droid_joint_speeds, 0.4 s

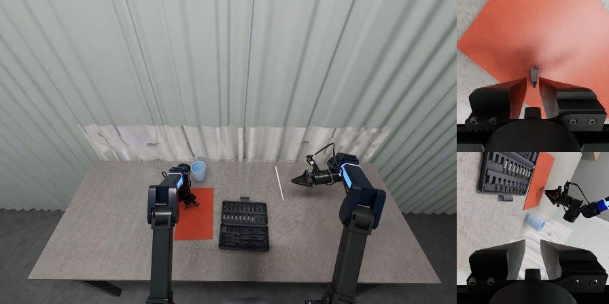R joints -17 137 115 -79 -62 -37, 458 -240 240, 16 87 -46, -30 49 82, 21. L joints 1 147 112 -52 0 -136, 481 252 45, 1 0 -100, -70 -71 0, 16. Camera -56 67 1016, 67 -2 -74, -3 -100 0

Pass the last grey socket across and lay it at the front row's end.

[0.00, 0.00, 0.00, 0.00, 0.00, 0.00, 0.73, 0.00, 0.05, 0.00, 0.05, 0.00, 0.00, 0.81]
